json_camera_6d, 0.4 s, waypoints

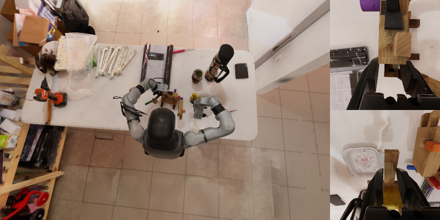R 209 -23 914, 2 15 99, -99 -16 5, 20. L -17 -125 1009, 51 28 81, -23 96 -19, 32. Camera 1044, -1 -21 -98
{"right": {"position": [0.209, -0.023, 0.914], "rotation": [-0.161, 0.977, -0.140, -0.987, -0.156, 0.045], "gripper": 0.020}, "left": {"position": [-0.017, -0.125, 1.009], "rotation": [0.828, 0.091, -0.553, -0.229, 0.956, -0.186], "gripper": 0.032}}

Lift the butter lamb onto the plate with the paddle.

{"right": {"position": [0.275, -0.018, 0.981], "rotation": [-0.264, 0.942, -0.207, -0.965, -0.256, 0.063], "gripper": 0.006}, "left": {"position": [-0.017, -0.125, 1.009], "rotation": [0.828, 0.091, -0.553, -0.229, 0.956, -0.186], "gripper": 0.017}}
